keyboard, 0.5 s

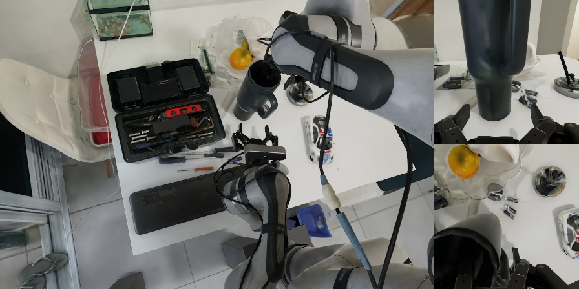R 276 639 403, 1 100 -1, 97 -1 -23, 50. L 248 803 335, 2 22 97, 100 1 -2, 89. Camera 872, 14 94 30, 99 -15 0

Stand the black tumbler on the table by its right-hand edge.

-
